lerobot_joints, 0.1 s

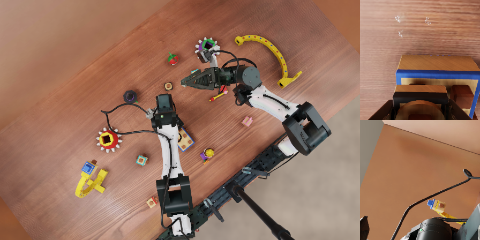R joints 3 96 48 70 -58 95, 403 -82 328, 44 88 19, 30 6 -95, 84. L joints -30 123 92 -61 0 -31, 343 51 57, -3 1 -100, 2 -100 -2, 30. Camera 253 65 1273, 7 -6 -100, -61 -79 0
{"right_j1.pos": 2.8, "right_j2.pos": 96.3, "right_j3.pos": 48.4, "right_j4.pos": 70.4, "right_j5.pos": -58.5, "right_j6.pos": 94.9, "right_grip.pos": 93, "left_j1.pos": -30.3, "left_j2.pos": 123.4, "left_j3.pos": 91.6, "left_j4.pos": -60.8, "left_j5.pos": -0.2, "left_j6.pos": -31.0, "left_grip.pos": 33}

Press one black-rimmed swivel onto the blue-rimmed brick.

{"right_j1.pos": 2.8, "right_j2.pos": 96.3, "right_j3.pos": 48.4, "right_j4.pos": 70.4, "right_j5.pos": -58.5, "right_j6.pos": 94.9, "right_grip.pos": 91, "left_j1.pos": -29.8, "left_j2.pos": 124.2, "left_j3.pos": 90.9, "left_j4.pos": -60.8, "left_j5.pos": -1.3, "left_j6.pos": -30.9, "left_grip.pos": 0}
